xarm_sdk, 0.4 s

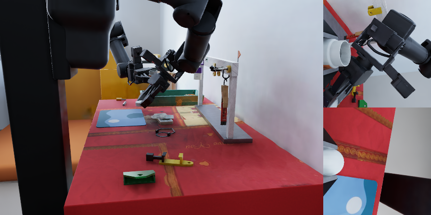R 153 -59 102, -66 -14 -74, -22 98 1, 40. L 217 68 175, 40 -92 -7, -91 -39 -13, 41. Camera 73 -1070 334, 15 96 -24, 99 -15 0
right.set_servo_cartesian([153.5, -58.6, 102.4, 179.3, -42.2, -166.9])
right.set_gripper_position(321)
left.set_servo_cartesian([217.3, 67.8, 174.5, -117.0, -81.7, -129.9])
left.set_gripper_position(330)

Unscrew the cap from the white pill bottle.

right.set_servo_cartesian([129.0, -58.3, 60.2, 179.8, -44.4, -174.5])
right.set_gripper_position(0)
left.set_servo_cartesian([217.4, 67.7, 174.5, -117.3, -81.7, -129.6])
left.set_gripper_position(0)
